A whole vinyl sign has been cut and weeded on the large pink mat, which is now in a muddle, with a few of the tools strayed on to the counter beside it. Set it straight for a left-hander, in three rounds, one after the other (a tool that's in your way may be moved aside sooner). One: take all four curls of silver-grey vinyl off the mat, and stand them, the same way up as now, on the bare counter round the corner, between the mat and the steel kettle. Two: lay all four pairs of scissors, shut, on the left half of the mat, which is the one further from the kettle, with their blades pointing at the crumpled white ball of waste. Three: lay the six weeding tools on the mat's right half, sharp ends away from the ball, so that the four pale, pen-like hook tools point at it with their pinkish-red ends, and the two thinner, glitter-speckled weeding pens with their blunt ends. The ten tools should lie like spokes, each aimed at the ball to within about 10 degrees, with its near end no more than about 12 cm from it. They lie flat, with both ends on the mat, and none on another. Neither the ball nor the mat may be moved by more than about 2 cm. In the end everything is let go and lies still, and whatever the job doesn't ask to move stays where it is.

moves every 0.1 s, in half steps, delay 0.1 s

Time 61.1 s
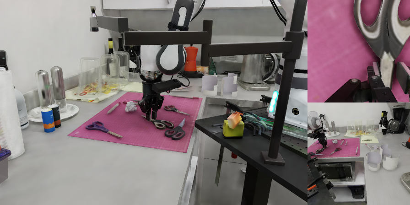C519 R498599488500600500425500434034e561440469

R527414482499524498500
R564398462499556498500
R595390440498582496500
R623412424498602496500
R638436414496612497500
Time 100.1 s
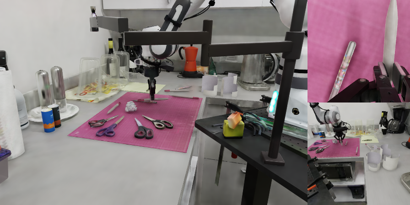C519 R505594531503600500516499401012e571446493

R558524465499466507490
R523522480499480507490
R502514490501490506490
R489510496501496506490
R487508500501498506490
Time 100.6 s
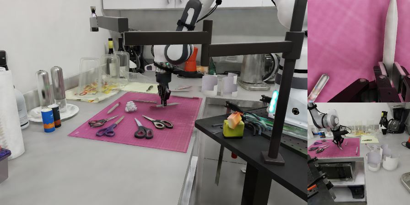C519 R514598527503600499530498405012e575444494

R487508502501500506490
R487508502501500506490
R487508502503500505490
R486506503503500505490
R486506503503500505490
R490506503
R495504503
R496502502
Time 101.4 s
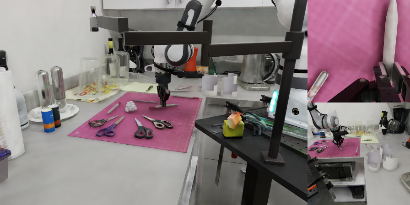C519 R512599527500600499531499405013e574445494

hold
hold
hold
hold
hold
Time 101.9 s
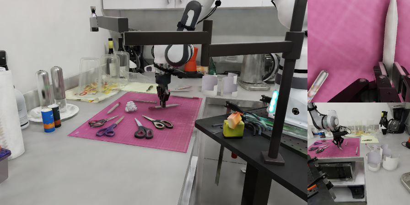C519 R512600527500600500531500405013e574445494

R499498503500502500517
R499496503500502500517
R499486503500500500517
R500474500500500500509
R488442512500510500500
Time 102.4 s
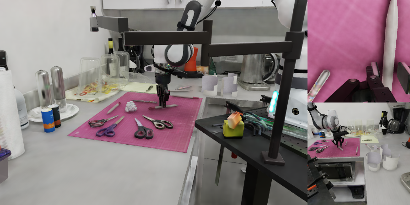C519 R512599527500600500530500405030e574444494

R477412522500518500500
R450398549497542499500
R427396569495562498500
R411426582493574499507
R400458587493578499507
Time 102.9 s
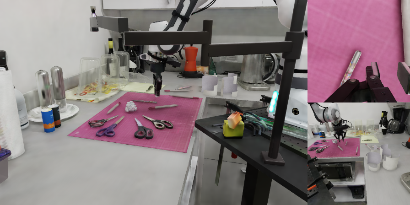C519 R502583539499600503504503400031e575442492

R414490566493562499505
R431514550492548497500
R457526526492530497500
R477524511492516497500
R489516501493508499500
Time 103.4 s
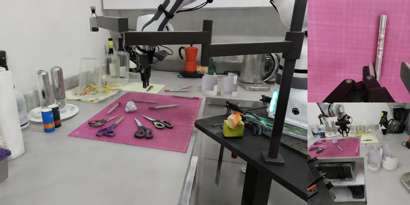C519 R491581549499600503476503403037e571447493

R496510497493506499500
R497504495493504499500
R499504494493504499500
R499504494495502498500
R500504496
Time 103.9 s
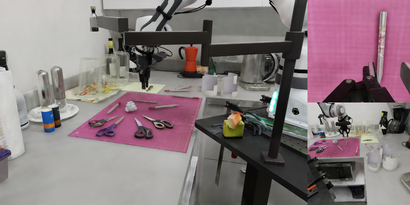C519 R490582549500600501473501404037e569449493

R499504498
R500502500
hold
hold
hold
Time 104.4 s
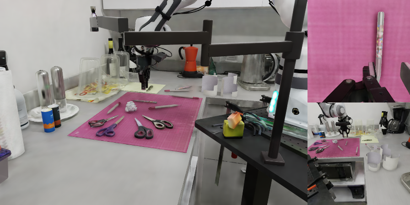C519 R490582549500600500473500404037e569449494

hold
hold
hold
R502514499
R504530498
R504552498
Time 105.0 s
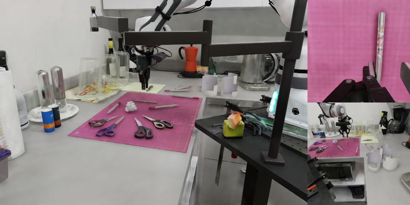C519 R490583549501600499473500404037e569450494

R502564499
R496564502
R492558506
R490546507
R489536510
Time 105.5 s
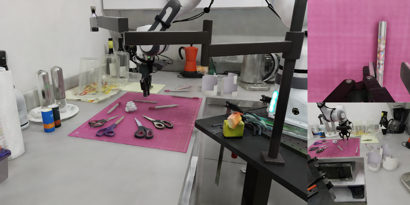C519 R492594547502600498473499404037e567455496

R489528510
R491524509
R490518507
R492518506
R492518506
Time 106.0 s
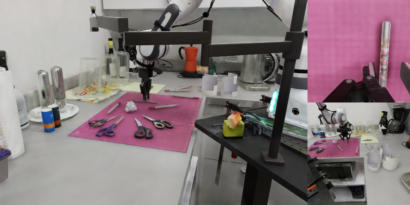C519 R492598548502600498473499404037e565459497

R492520506
R492516506
R492512506
R492508506
R493504508
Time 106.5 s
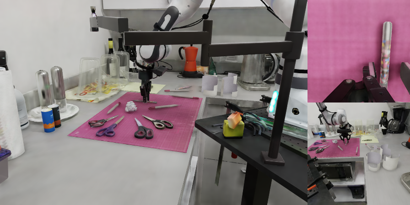C519 R491600548501600498473499404037e565460497

R495502507
R497502504
hold
hold
hold
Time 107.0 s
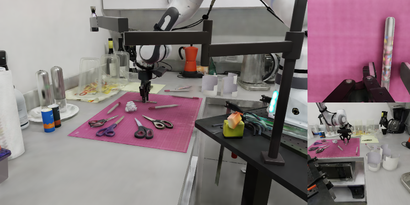C519 R490600548500600499473499404037e565461497

hold
hold
R502500499500500500463
R502500499500500500463
R502500499500502500466
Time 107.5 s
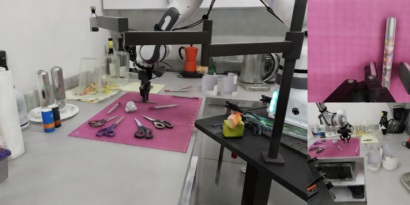C519 R491600549500600500474500403023e565461497

R502500499498502501476
R502500499498502501486
R502500499498500501490
R500488500498504501490
R497476499498506501490
R476452501498528501490
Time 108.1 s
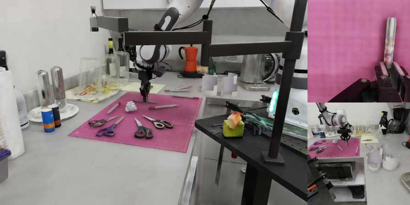C519 R491600549500600500473500404010e564460496

R456428501498548501490
R428428499497578499490
R411438495496598497490
R397468495496610497490
R392498497496614497490
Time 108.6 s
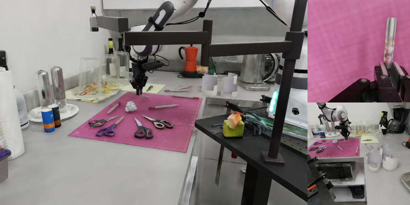C519 R479590550499600501431500428010e561462493

R402532501496600497490
R414554506497584499490
R442560508496556500490
R461556508496532500490
R478540506496516500490
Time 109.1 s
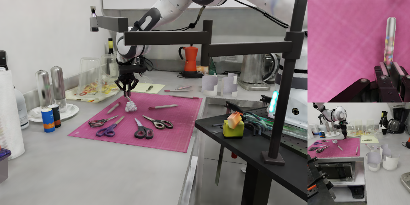C519 R466596550500600502405500469010e553474489

R486524503496508500490
R490510498495506498490
R491500495493504499490
R492498493493502499490
R494500492493502499490
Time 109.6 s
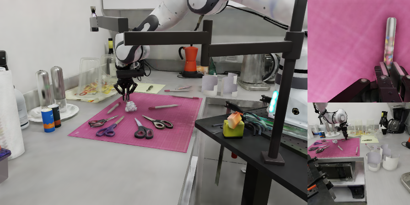C519 R465600552500600502404500472010e552480489

R496500491495502498490
R496500491
R496498493
R497498495
hold
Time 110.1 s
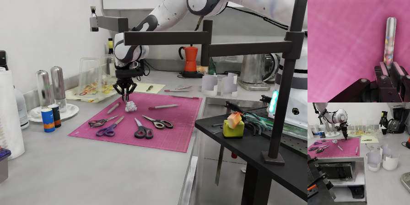C519 R464600551500600500404500473010e551481489

hold
hold
hold
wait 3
R500498500498498501517
R500498500498498501517
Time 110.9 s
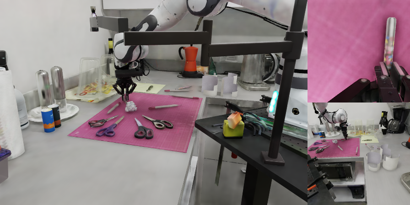C519 R464600551500600500404500473010e551481489

R501488502500500500517
R501476502500500500508
R496446487500508500500
R493418472500516500500
R480402432499538498500
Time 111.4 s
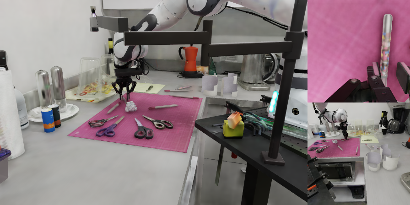C519 R462596551499600500404499474027e551479487

R473396395499558498500
R472422369498570496511
R473448359500576496511
R489474387500562496509
R501490420500550496500
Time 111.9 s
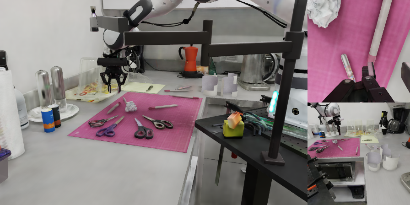C519 R452583530499600500400499510039e548469478

R515496462501532497500
R522496489499522498500
R522494500500514500500
R519490502500510500500
R516490497500508500500
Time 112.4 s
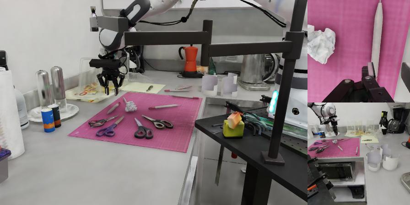C519 R452583526500600500402500521039e547467474

R513490494500508500500
R513492494500506500500
R511498495
R508502494
R504504494
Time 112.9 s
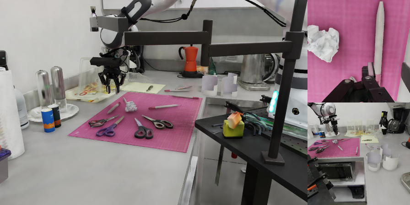C519 R453581525500600500403500524039e548465473

R500504496
hold
R497502504
R498500505
R498500505
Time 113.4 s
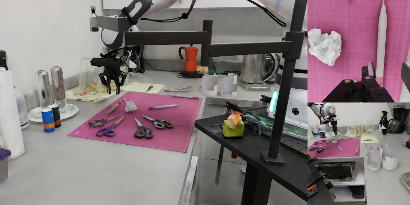C519 R454582524500600500403500524039e548464473

R498500505
R497500504
R497500504
R497500504
R496500502
R495516504
R496532506
R496556506
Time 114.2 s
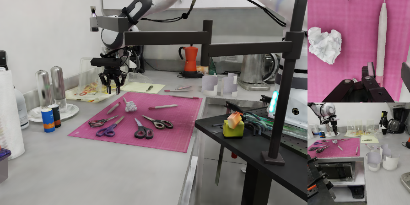C519 R454582525500600500403500524039e548465473

R495570507
R493574508
R488568508
R487556506
R487546506
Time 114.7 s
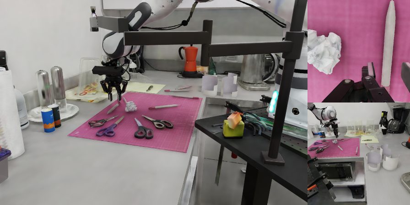C519 R455593525501600500403501524039e546470474

R487536506
R489532505
R488524503
R488526503
R490528503
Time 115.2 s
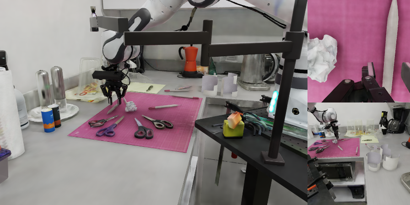C519 R454596525501600500403501524039e545474475

R490530503
R491526504
R491522504
R491516504
R492514502
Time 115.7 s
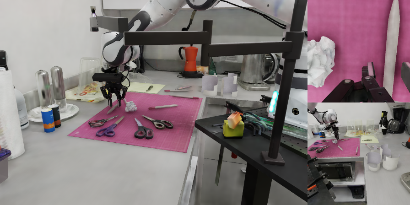C519 R454599525501600500403501524039e545476475

R492512502
R494512501
R494510501
R496506500
hold
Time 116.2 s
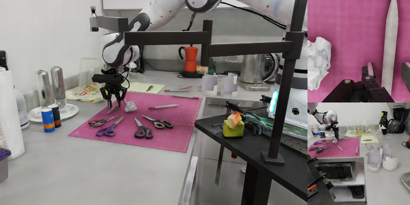C519 R453600526500600500403500524039e545478476

hold
hold
hold
R503498496
R503498496
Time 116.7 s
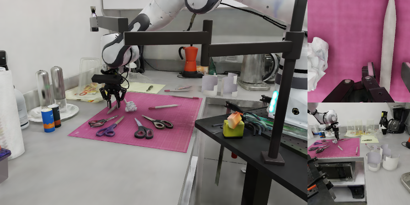C519 R453600526500600500403500524039e545478476

hold
hold
hold
hold
R504498498500498500461
R504498498500498500461
